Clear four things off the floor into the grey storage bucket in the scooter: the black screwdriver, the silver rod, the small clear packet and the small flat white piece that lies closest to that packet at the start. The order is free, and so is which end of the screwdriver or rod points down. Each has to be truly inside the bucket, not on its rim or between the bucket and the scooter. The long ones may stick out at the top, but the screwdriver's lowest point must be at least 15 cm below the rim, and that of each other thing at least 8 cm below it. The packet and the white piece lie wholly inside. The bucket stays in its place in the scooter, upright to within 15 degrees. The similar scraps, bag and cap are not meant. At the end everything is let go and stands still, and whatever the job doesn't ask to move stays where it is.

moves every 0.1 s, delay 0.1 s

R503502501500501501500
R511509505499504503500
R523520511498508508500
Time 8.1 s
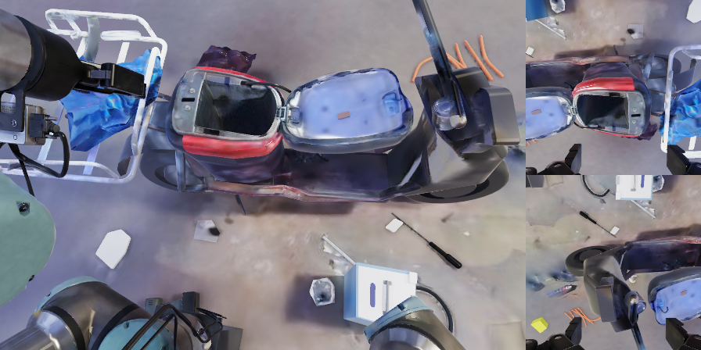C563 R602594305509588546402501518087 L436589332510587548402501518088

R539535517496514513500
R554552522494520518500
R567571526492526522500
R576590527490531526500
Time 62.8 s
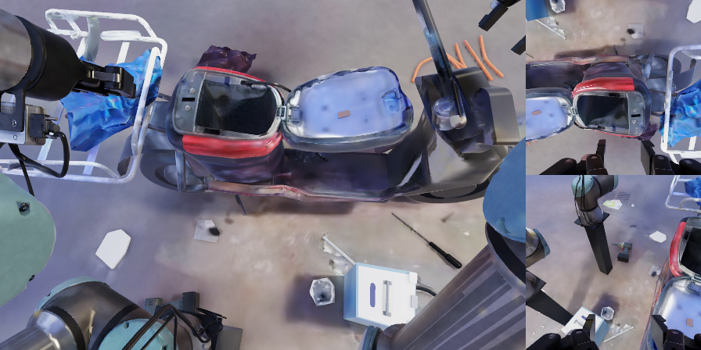C563 R581593349449581470462511592061 L436589332510587548402501518040

R501496498
R502496498
R502497498
R502497498500502500500
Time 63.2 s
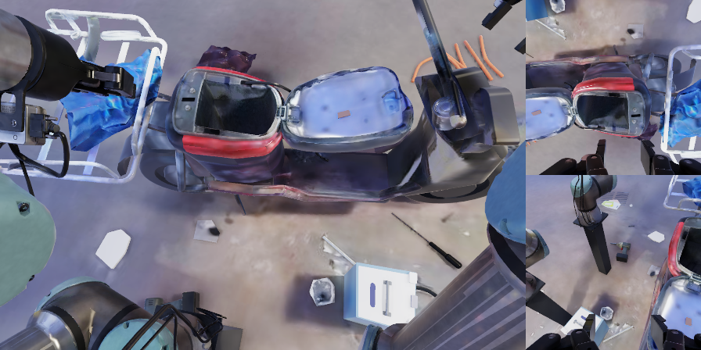C563 R582592349449581471463510593061 L436589332510587548402501518040

R502497498
R502497498
R502497497500502500500
R502496497
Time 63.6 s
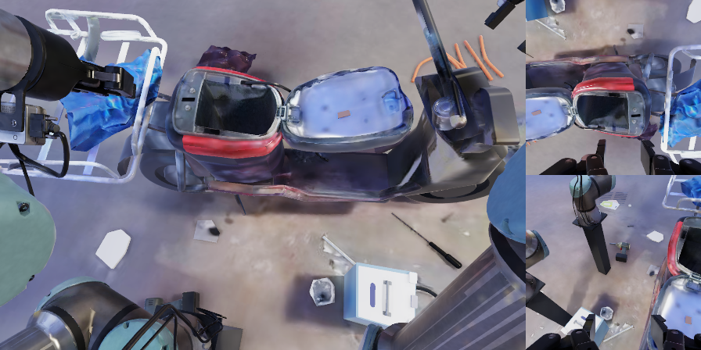C563 R582592348449581472464510593061 L436589332510587548402501518040

R501497498
R500498498
R500498499
hold
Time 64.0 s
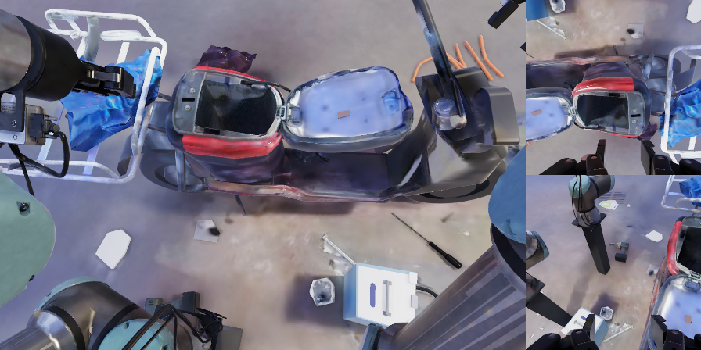C563 R583591348448581472465510593061 L436589332510587548402501518040

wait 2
L503503502499501500500
L511510508498503501500
L524523516495507501500
L539540525492512502500
L556559533489518503500
L571580538486523503500
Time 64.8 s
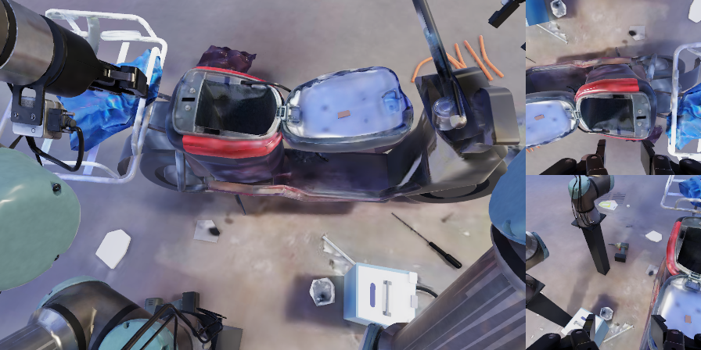C563 R583591348448581472466510593061 L441593336511589545403501522040

L583600539483528503500
L567583530487522502500
L572598525485525501500
L577614518483528501500
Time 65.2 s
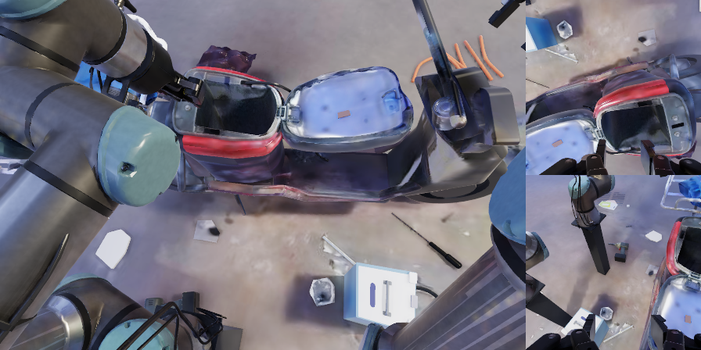C563 R583591348448581472466510593061 L458613345517594531409503541040

L561594512486523500500
L568614505483527499500
L570631494481529498500
L555608492485524498500
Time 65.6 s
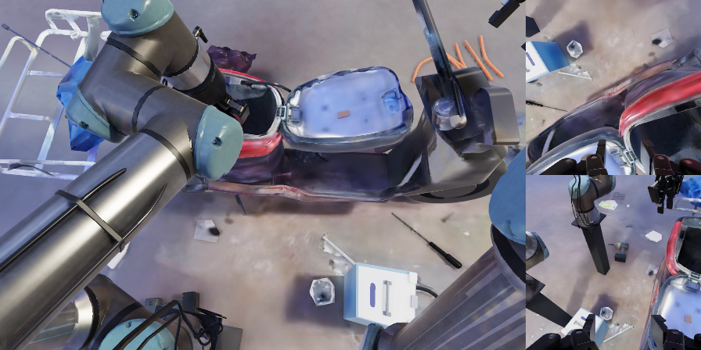C563 R583591348448581472466510593061 L474638350522597514419510558040

L557625480482527497500
L540593482487520498500
L542612469484524496500
L541628454481527494500
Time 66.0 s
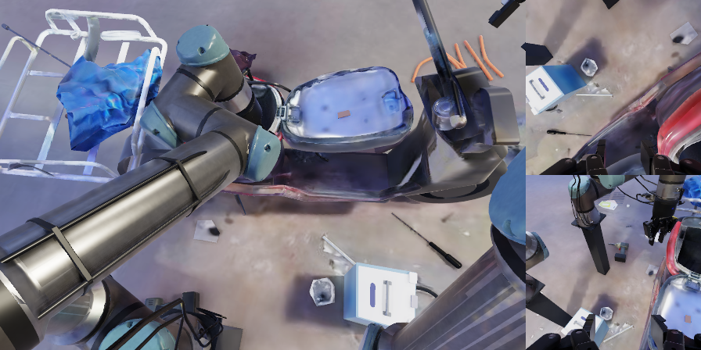C563 R583591348448581473466510593061 L488666347525597496433520572040

L532606459485522495500
L530618444482524493500
L523622431481525492500
L516597442485520493500
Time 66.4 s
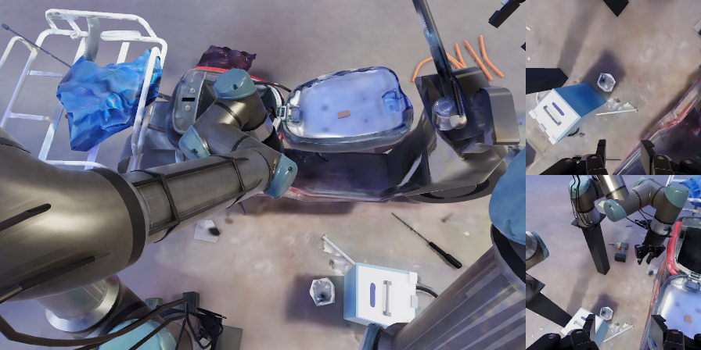C563 R583591348448581473466510593061 L497693337527594477450534580040

L510602430483521492500
L503600420482521491500
L500578435486516492500
L495578426485516491500
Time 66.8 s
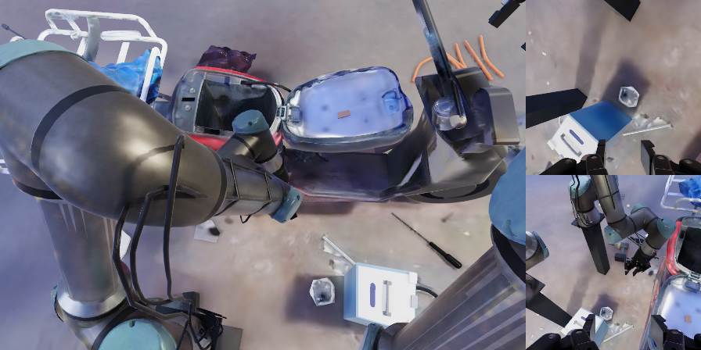C563 R583591348448581473466510593061 L501718321528587460467548581040

L490573423485515490500
L485571418484515490500
L482564418485514490500
L480554425486513491500
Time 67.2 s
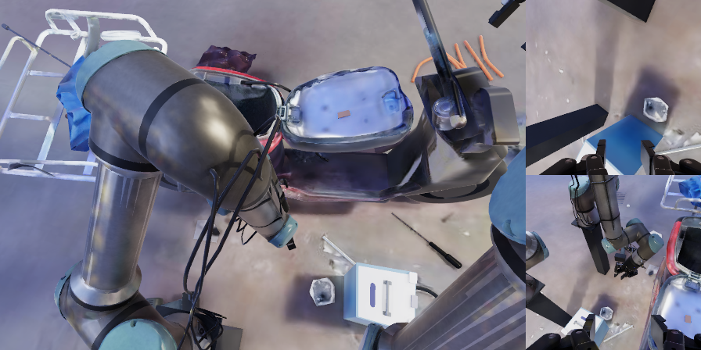C563 R583591348448581472466510593061 L499736304529579446482560578040

L482542437489510492500
L485529453492507494500
L490518470495505496500
L494510482497503498500
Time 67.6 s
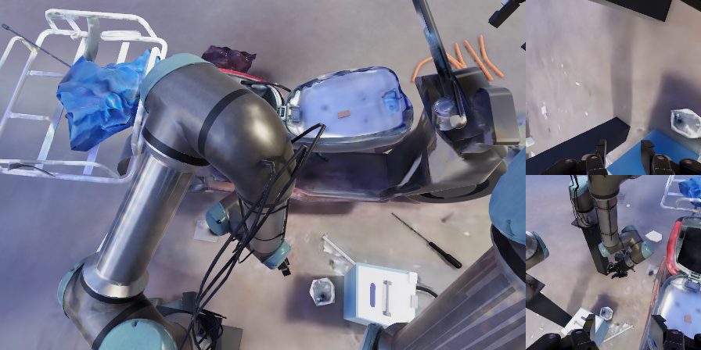C563 R583591348448581472466510593061 L496747288529571436494568573040

L497505491
L498502495
L499501497
hold
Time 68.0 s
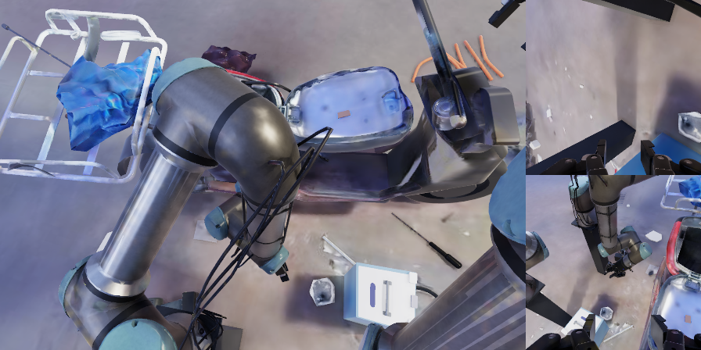C563 R583591348448581472466510593061 L495749285528570434496569572040

hold
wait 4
L504504502500501499500
L513516504502506495500
L527535507505513490500
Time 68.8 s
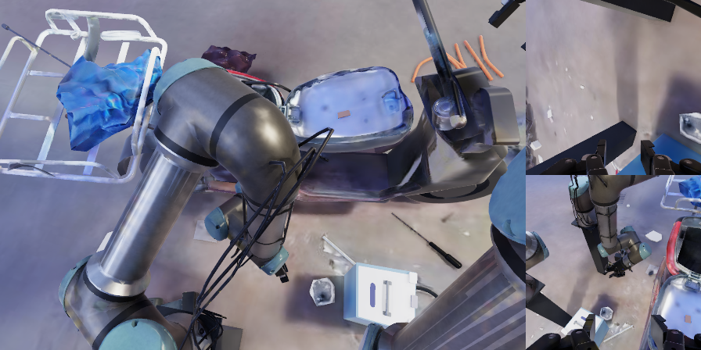C563 R583591348448581472466510593061 L495750284528570434496570572040

L543558509508523484500
L558583507511532478500
L569606501514540472500
L555588499511533477500
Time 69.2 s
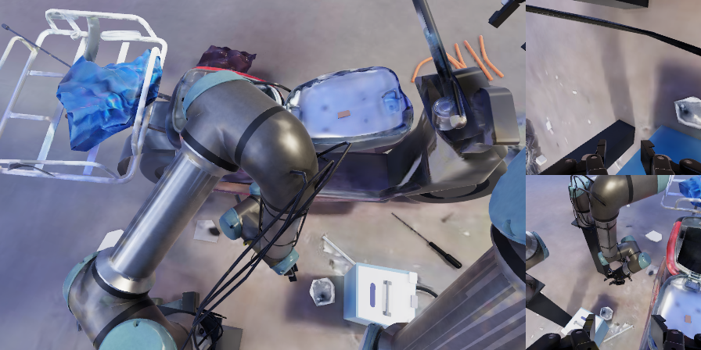C563 R583591348448581472466510593061 L504762286525570434516564575040

L558602490512537474500
L556614480512541471500
L544593482510533476500
L543607472510538473500
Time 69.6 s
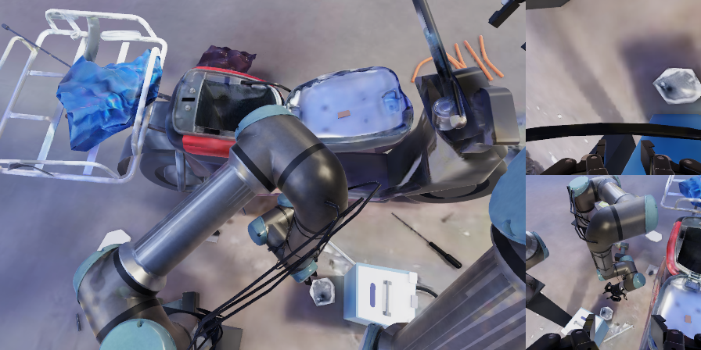C563 R583591348448581472466510593061 L518786285520573434552549570040

L538614463510541471500
L529592469508533477500
L524599462508536475500
L517598458508536475500
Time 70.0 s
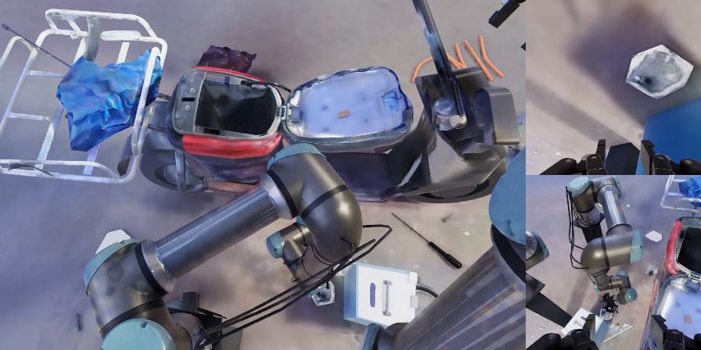C563 R583591348448581472466510593061 L528811278516574435580529553040

L511597456508536475500
L506587458507533477500
L502568466505526482500
L500545477503517488500
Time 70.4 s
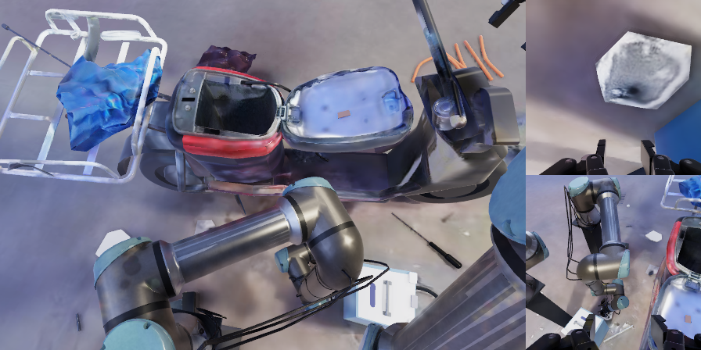C563 R583591348448581472466510593061 L531833268512576436595509529040

L499526487502510493500
L500514494501505496500
L500506498
L500503499
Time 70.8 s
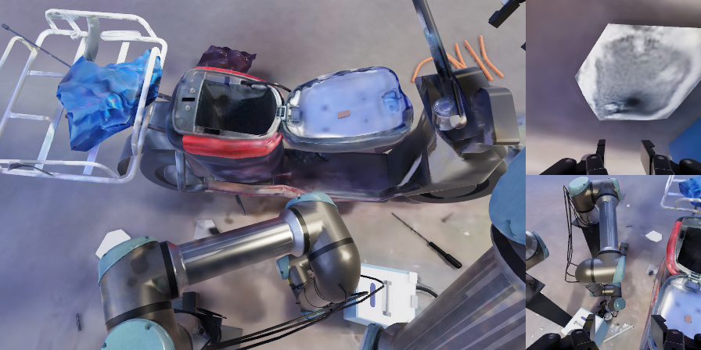C563 R583591348448581472466510593061 L531842264511576437598501518040

hold
hold
hold
hold
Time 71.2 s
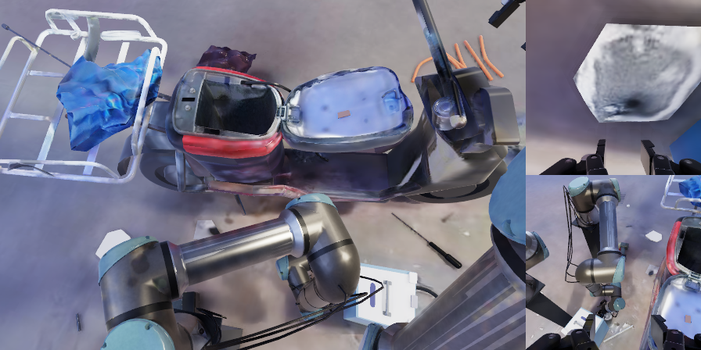C563 R583591348448581472466510593061 L531842264511577437599500517040

hold
L501500501
L502501501
L502502502
L502502502
L502503502
L502503502
L502503502
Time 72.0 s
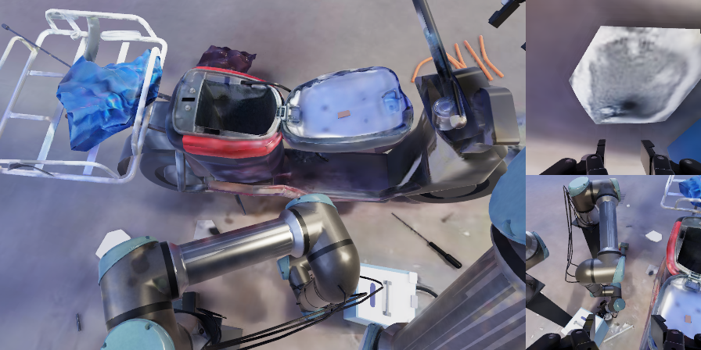C563 R583591348448581472466510593061 L532843264511577437599500517040

L502503502
L501503502
L501503503
L501503503
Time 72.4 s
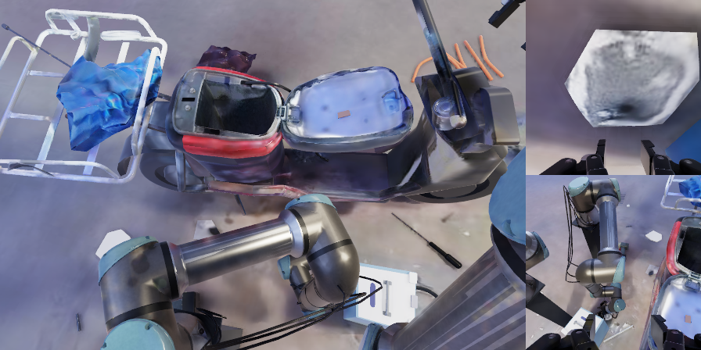C563 R583591348448581472466510593061 L533843265511577437599500517040

L501503503
L502503502
L502503502
L502503502
